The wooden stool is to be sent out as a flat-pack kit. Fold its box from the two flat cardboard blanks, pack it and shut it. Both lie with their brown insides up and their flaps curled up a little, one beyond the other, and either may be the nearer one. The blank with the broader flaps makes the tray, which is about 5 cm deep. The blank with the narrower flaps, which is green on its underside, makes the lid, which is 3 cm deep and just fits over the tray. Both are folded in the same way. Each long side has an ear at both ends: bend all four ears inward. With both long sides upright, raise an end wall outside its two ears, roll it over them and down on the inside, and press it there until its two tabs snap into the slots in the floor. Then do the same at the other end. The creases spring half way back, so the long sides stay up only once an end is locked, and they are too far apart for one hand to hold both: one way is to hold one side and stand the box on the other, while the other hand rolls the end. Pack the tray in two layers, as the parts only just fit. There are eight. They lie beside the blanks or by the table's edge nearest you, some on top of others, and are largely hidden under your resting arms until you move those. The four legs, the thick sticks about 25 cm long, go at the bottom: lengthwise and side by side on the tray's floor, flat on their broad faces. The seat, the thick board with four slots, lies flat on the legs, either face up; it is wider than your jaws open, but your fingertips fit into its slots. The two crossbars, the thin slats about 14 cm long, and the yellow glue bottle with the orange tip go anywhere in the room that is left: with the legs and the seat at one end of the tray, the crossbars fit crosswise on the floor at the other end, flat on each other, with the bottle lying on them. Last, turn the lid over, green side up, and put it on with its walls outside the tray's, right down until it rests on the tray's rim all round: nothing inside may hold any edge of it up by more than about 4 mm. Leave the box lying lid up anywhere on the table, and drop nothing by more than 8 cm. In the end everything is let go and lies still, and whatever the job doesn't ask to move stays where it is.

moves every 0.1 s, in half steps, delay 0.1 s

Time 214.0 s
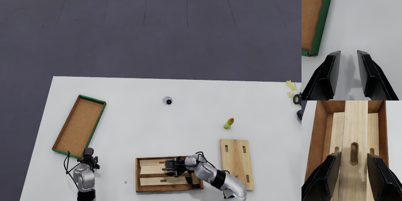C563 R508764295436577499498499600034e572730268 L426770311504584554600500493024e434739250

R490554501
R477544498
R482544497
R497552497
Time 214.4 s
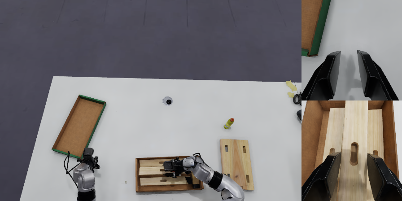C563 R506772295434575499497499600034e571734267 L426770311504584554600500493024e434739250

R504542493
R502526485
R501512468
R501508452
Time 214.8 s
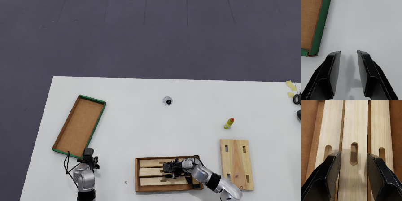C563 R507777294435576500498499600034e571736265 L426770311504584554600500493024e434739250

R498504451
R498502457
R499502473
R499504482
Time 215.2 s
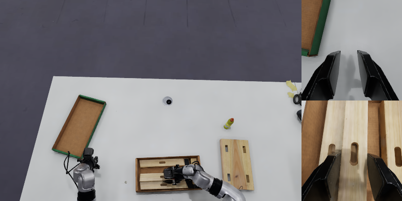C563 R507777288435576500498498600034e572736262 L426770311504584554600500493024e434739250

R497504503
R497506520
R499514519
R500524506
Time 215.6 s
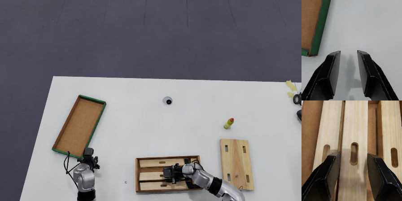C563 R506777291435576500498498600034e572737263 L426770311504584554600500493024e434739250

R501524496
R500520492
R500514492
R498510492
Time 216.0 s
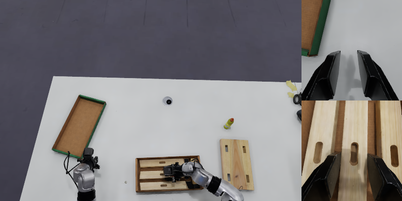C563 R507780292435576500498498600034e571737263 L426770311504584554600500493024e434739250

R499508490496500499514
R499506490496500501507
R499506490496498501505
R497506490
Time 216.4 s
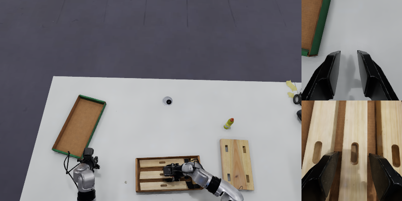C563 R506780292434575500498498600041e571737263 L426770311504584554600500493024e434739250

R500504494
R501504496
R501482496
R501460498
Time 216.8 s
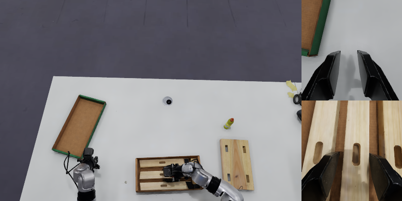C563 R507780291435576499498499600041e571737264 L426770311504584554600500493024e434739250

R507462525499500490460
R515476554501502481460
R514498550499504484474
R512514528497504490494
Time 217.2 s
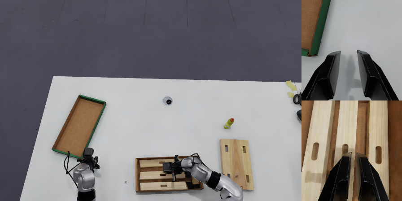C563 R508775297440580499497499600000e569734268 L426770311504584554600500493024e434739250

R506526515
R501528512
R502528506
R501526502
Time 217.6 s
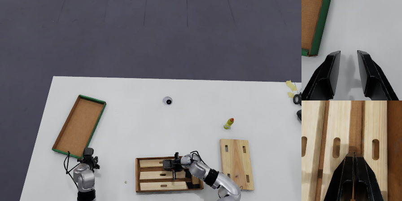C563 R509780298442581498498501600000e568734269 L426770311504584554600500493024e434739250

R500518500502500499514
R499512498502500499510
R501506496502500499517
R501502498502500499511
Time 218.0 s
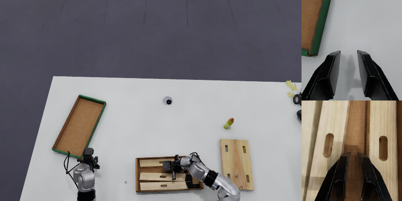C563 R508783297441581498498501600014e568736268 L426770311504584554600500493024e434739250

R502500499502500499507
hold
hold
hold
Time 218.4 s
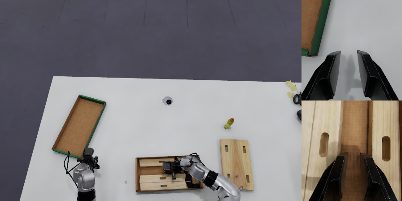C563 R508782297441581499497500600016e568735268 L426770311504584554600500493024e434739250

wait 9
R502480499500500500495
R502458499500500500495
R496432499
R484416501504498505500
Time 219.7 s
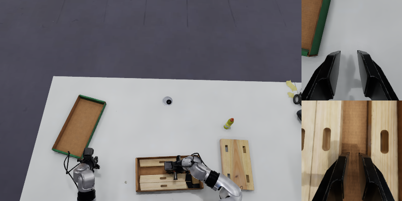C563 R510778297444583499499500600012e569733268 L426770311504584554600500493024e434739250

R487416499
R489418499
R534440474497508520500
R577460449495516533500
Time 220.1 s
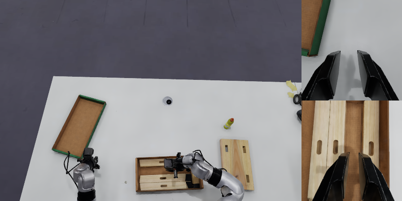C563 R512767296442582500502501600012e574728265 L426770311504584554600500493024e434739250

R603474437499512532540
R591466447508500529540
R595474454512494521526
R599482455513494515507
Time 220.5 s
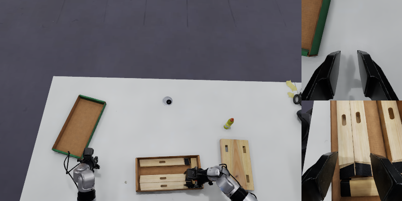C563 R534768281433574499510510599051e585721243 L426770311504584554600500493024e434739250

R606484455517494508500
R607484453518494503500
R609482450518496499500
R611484445519498495500e487492431
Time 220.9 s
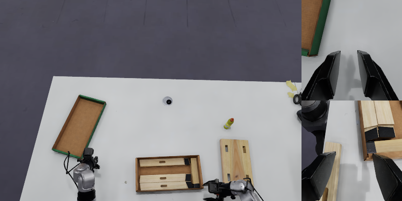C563 R554769268432573499508509599051e586712228 L426770311504584554600500493024e434739250

R610484433520502490500e480498429
R609482423518504489500
R571486451512502490500
R533490484511500495500
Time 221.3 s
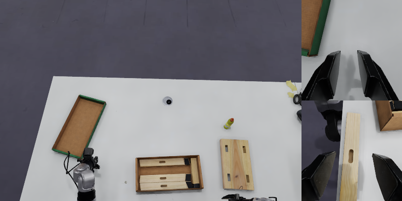C563 R571767255436577505510502599051e583711218 L426770311504584554600500493024e434739250

R508494500
R504496501
R504496501
R502496501
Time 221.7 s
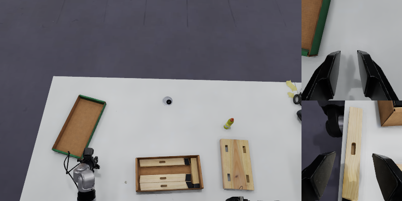C563 R572766255436577506509499600051e583711217 L426770311504584554600500493024e434739250

hold
hold
hold
hold
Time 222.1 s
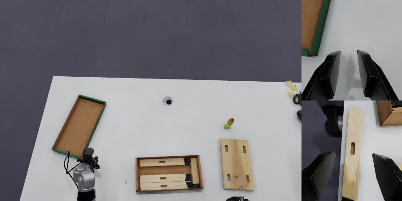C563 R572766255436577507509498600051e583711217 L426770311504584554600500493024e434739250

hold
R492522500
R482544501
R474562495496500499500
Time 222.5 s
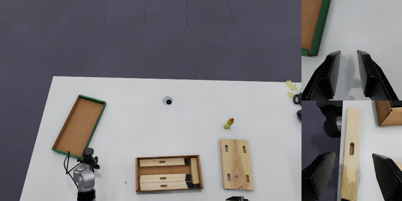C563 R571768257436576510510496599051e583713217 L426770311504584554600500493024e434739250

R473564491493500498500
R482558488493500498500
R489552491494498500500
R497540490
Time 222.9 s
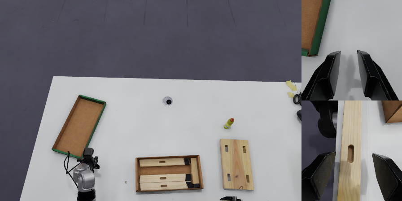C563 R567778257436576509512497599051e582719218 L426770311504584554600500493024e434739250

R499528488
R497516488
R498508494
R497504497500496500460
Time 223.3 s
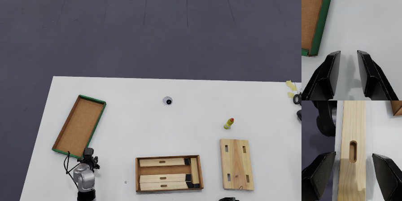C563 R568781256436577508512499599051e582722218 L426770311504584554600500493024e434739250

R497502497500496500460
R497502497500496500462
R497502497498498499467
R497502497498498499467
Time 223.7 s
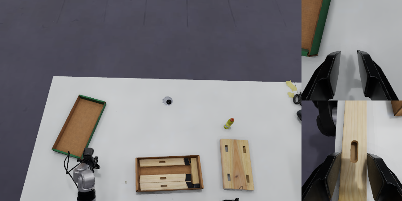C563 R567781256436576508511499599034e582722218 L426770311504584554600500493024e434739250

R498502499498498501467
hold
R499502496
R501502498
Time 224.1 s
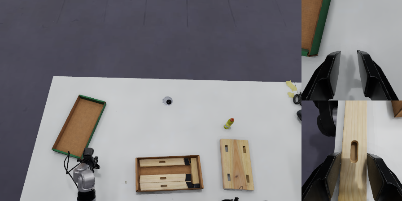C563 R567781256436576507510499599034e582721218 L426770311504584554600500493024e434739250

hold
R501480498
R499458498
R474430539513492509490
R447414592530484518490
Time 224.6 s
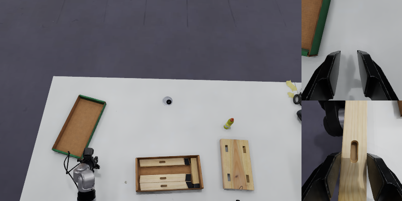C563 R567777255436576505509502600034e583718219 L426770311504584554600500493024e434739250

R423416607532476518490
R413424604525472514490
R398444594516476504490
R387462586510482499490
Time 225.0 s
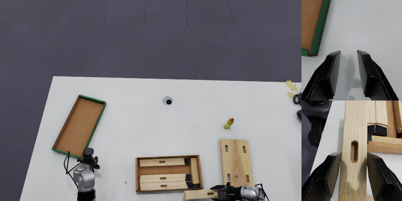C563 R553764274430571506493484598034e586716228 L426770311504584554600500493024e434739250

R377482571505492496490
R375494565503500495490
R374506553500506494490
R377512552500510492490
